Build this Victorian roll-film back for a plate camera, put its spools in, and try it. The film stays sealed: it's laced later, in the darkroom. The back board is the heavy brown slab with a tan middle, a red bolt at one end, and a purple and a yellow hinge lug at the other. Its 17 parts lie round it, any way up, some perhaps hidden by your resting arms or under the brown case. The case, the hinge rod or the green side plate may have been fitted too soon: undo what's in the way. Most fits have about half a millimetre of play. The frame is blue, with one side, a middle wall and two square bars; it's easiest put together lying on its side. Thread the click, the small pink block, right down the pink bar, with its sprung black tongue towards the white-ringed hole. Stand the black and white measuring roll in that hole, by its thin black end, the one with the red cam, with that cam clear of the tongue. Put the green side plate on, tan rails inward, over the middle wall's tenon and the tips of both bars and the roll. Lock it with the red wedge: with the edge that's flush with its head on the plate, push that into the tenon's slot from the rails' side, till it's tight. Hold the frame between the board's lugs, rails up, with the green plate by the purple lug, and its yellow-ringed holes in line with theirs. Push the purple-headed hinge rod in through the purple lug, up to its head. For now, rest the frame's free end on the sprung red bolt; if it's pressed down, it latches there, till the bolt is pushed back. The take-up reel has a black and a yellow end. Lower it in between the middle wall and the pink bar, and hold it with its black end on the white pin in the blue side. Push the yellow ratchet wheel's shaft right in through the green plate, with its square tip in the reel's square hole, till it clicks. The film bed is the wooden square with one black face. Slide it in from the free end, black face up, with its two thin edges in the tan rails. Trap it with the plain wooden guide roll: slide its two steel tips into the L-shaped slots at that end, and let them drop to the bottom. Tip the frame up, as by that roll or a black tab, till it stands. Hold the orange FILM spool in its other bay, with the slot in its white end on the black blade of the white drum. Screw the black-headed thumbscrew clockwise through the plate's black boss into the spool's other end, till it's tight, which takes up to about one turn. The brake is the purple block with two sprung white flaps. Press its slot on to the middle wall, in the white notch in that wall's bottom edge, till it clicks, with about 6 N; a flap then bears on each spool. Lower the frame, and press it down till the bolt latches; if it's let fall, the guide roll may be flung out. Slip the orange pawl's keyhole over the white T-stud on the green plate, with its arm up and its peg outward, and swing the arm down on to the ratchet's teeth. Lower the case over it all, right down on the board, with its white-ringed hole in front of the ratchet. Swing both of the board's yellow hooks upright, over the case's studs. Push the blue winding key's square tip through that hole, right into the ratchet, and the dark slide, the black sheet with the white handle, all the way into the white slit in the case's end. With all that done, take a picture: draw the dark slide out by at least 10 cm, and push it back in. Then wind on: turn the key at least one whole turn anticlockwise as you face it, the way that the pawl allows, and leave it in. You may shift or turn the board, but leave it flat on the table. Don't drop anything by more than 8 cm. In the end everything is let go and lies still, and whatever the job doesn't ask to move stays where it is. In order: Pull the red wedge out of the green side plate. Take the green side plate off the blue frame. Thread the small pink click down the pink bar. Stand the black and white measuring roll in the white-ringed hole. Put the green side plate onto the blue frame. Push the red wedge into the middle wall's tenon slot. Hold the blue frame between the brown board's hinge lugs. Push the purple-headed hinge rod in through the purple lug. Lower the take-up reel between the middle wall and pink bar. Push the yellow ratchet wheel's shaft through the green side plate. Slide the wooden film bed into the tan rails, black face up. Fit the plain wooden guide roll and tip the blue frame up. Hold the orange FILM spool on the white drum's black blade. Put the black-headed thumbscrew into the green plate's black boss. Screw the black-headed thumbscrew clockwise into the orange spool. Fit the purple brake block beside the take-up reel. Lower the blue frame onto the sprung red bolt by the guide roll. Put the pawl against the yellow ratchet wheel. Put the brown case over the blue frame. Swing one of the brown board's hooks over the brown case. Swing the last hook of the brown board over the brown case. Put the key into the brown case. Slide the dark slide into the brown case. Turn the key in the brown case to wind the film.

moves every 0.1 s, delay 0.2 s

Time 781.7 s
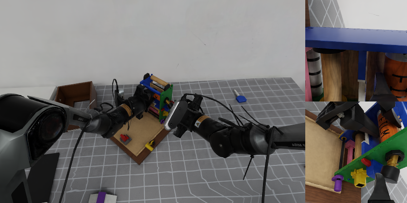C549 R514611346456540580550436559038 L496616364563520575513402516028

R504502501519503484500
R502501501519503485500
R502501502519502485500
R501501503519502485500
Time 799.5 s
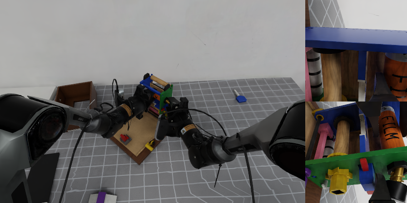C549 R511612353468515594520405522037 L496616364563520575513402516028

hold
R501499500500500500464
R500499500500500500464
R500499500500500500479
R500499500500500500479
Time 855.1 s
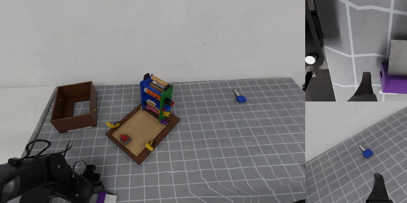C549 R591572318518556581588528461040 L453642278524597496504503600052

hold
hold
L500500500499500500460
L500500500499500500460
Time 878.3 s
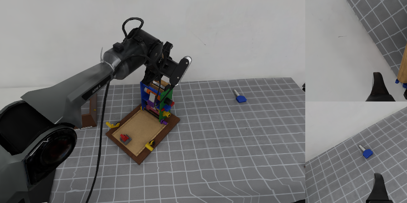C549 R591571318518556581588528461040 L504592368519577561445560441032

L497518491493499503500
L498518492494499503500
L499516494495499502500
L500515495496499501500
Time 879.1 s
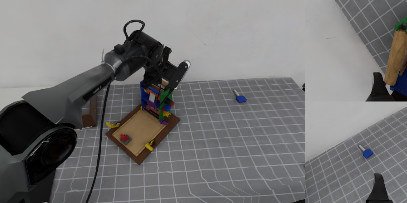C549 R591571318518556581588528461040 L503595366516580558445555438032

L500510498497500501500
L501507498
L500504499
hold
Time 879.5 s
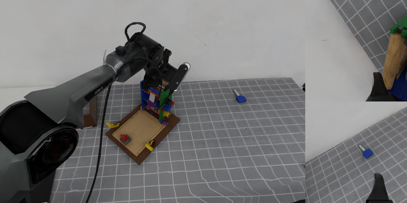C549 R591571318518556581588528461040 L503597365515582556445554436032

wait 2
L500502501
L501505502499500501500
L501506503
L501507504499500502500
L502504505
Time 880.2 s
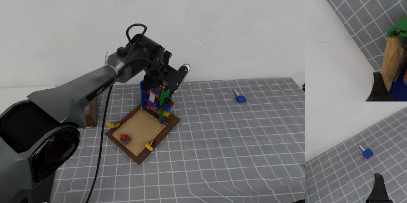C549 R591571318518556581588528461040 L503599365514583554444552435032

L502501505
L501501506
L501500507
L501499508
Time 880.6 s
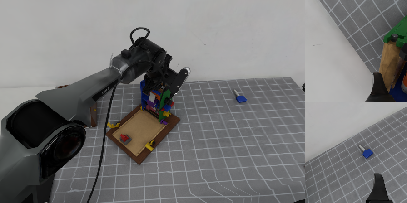C549 R591571318518556581588528461040 L503603366513584553443550434032

L501499508
L501500509
L501499509
L501500510
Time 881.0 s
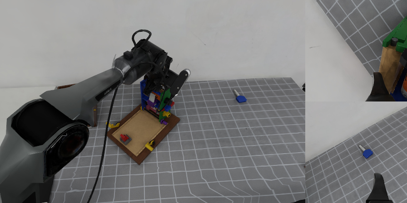C549 R591571318518556581588528461040 L503605366513585552443549434032

L501501510
L501500510
L500499510
L500498510
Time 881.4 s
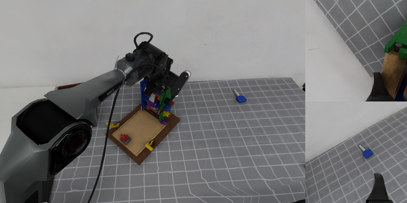C549 R591571318518556581588528461040 L504607367513585552443549434032

L500496509
L499494508
L499494508
L499494508
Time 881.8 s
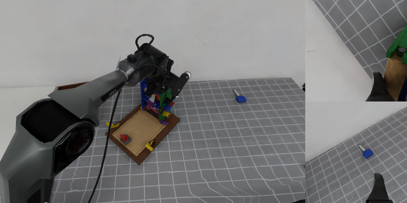C549 R591571318518556581588528461040 L504608368513585552442549434032

L499495506
L499496504
L500498502
hold
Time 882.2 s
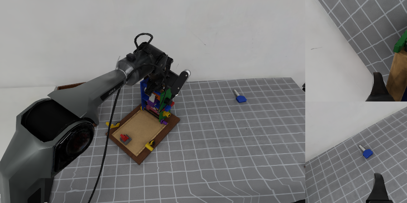C549 R591571318518556581588528461040 L504607369514584553443551435032

hold
L500500500499500501468
L500500500499500501468
L499501499499500501483
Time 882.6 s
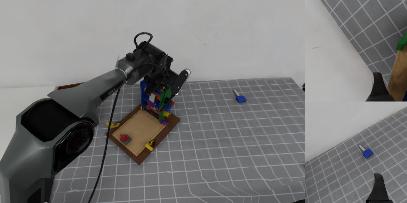C549 R591571318518556581588528461040 L504607370514583554443551435025

L499500499500500500484
L500500499500500500484
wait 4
L495498494502500498490
L490496488504500496490
L484495482504499496490
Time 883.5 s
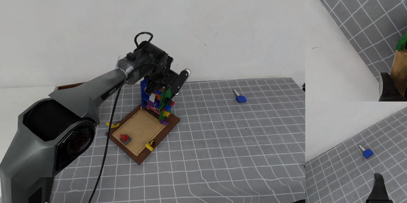C549 R591571318518556581588528461040 L504607370514584553443551435017

L481493478
L478495475497500502490
L477497474493500505490
L477500473491500508490
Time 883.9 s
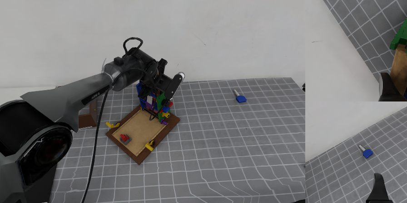C549 R591571318518556581588528461040 L499605364516581557446555437018

L475502472489500509490
L475505472488500510490
L475507472488500510490
L475510472489499510490
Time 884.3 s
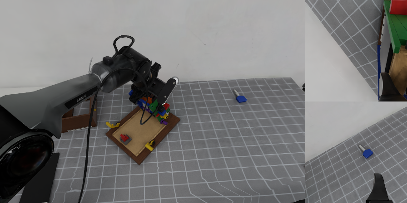C549 R591571318518556581588528461040 L492604356510586550441546433018

L476512472489499509490
L477515474492499506490
L479516476494499504490
L481518478496499503490
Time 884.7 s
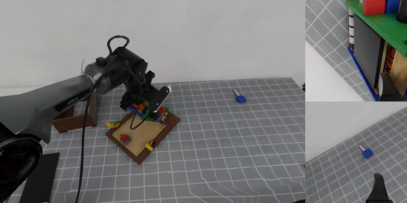C549 R591571318518556581588528461040 L485608347501592539437531429018

L484518482497500502490
L487517486497500503490
L491514490497501503490
L496506496
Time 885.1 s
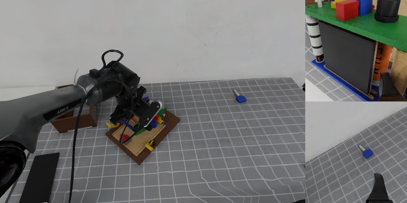C549 R591571318518556581588528461040 L476616338494595530437520425018

L497506497499501502490
L496508497499501503490
L496509497498501504490
L496508497498500503490
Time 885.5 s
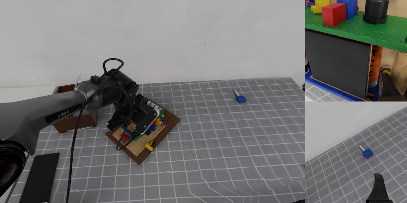C549 R591571318518556581588528461040 L474620335491596526436514425018

L498503500
L499502500
L498502501
L498503500
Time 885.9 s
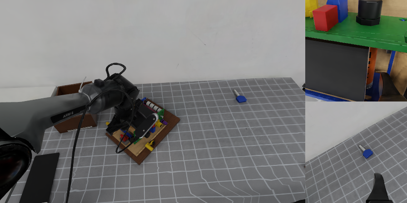C549 R591571318518556581588528461040 L472624333488597523435510425018

L498504500
L498504500
L498502500
hold
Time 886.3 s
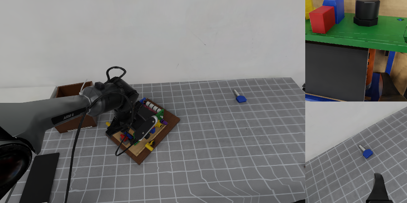C549 R591571318518556581588528461040 L472626332488597523435510425018

hold
hold
hold
hold
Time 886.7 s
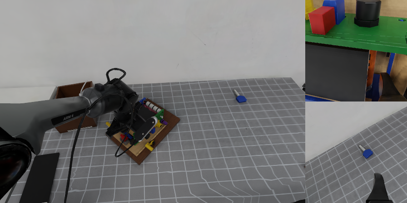C549 R591571318518556581588528461040 L472626332489596524435511425018

L498501499
L498504499
L498506499
L497508499
L496509498
L496510498
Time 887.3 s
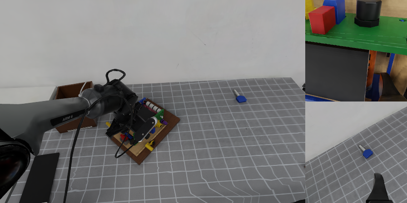C549 R591571318518556581588528461040 L472627332489596525435512425018

L496510497
L496510497
L496510497
L496510497
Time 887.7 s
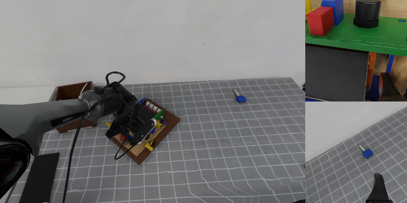C549 R591571318518556581588528461040 L471628332489596526435513425018

L496510497498499502490
L498507500
L498508499
L498509499
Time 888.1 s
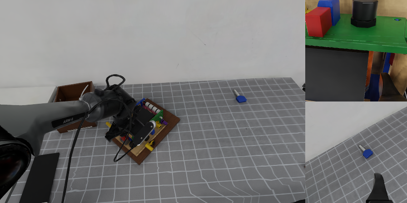C549 R591571318518556581588528461040 L470630331489596525435512425018

L498510499
L497511498
L497512498
L497512497
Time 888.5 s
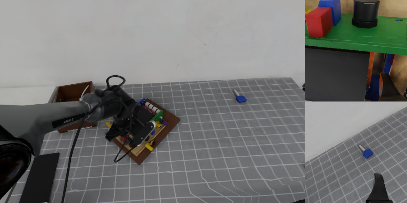C549 R591571318518556581588528461040 L471630332489596526435513425018

L497511497
L496511498
L496511498
L497511498
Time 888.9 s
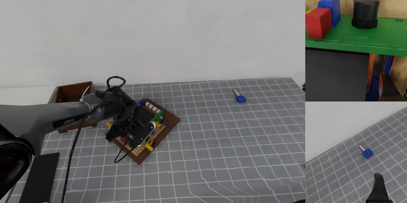C549 R591571318518556581588528461040 L471631332489596526435513425018

L497510498
L497510498
L497511498
L497511498
L498504499
L500498500500500501490
L499498499500500501520
L500499500500500501520
L500499500500500501515
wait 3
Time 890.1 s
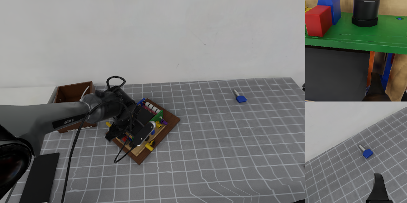C549 R591571318518556581588528461040 L470630332489596527435513425036

hold
hold
hold
hold
hold
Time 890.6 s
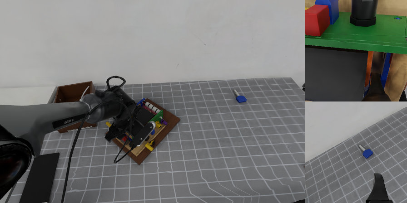C549 R591571318518556581588528461040 L470630332488596526435512425036

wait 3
R502503500497496497490 L503490497
R504507500494492495490 L505478494
R505513498491488492495 L501466499501494497500
R505517498489485492500 L496461505501489494500
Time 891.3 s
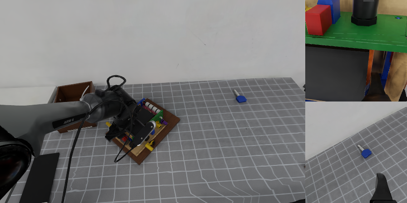C549 R592572317518557580589525461033 L470629332488596526435512425036

R506520498487484491500 L490460510502484492500
R506522498487483490500 L485460513502480492500
R503516498490487494500 L487472510501485494500
R504517497490487493500 L486475509501484493488
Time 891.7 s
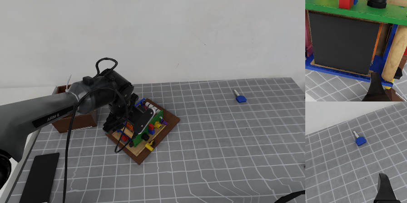C549 R595577316513565575595513473031 L470616334490596527445517419036

R505520496488486493500 L485474510501482492488
R507523495486484491500 L482477513502479491494
R507524494485483491500 L481482514503477490500
R507524494485483491500 L480491514503477490500
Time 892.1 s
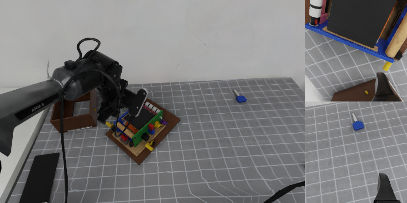C549 R598583316509573567599500486031 L466607338492596527463522410025

R508524494485483491500 L480496515503477490500
R508524494485483491500 L479498516503477491500
R508523494485483491500 L479499517504477490500
R509524494485483490500 L479500519505477490500
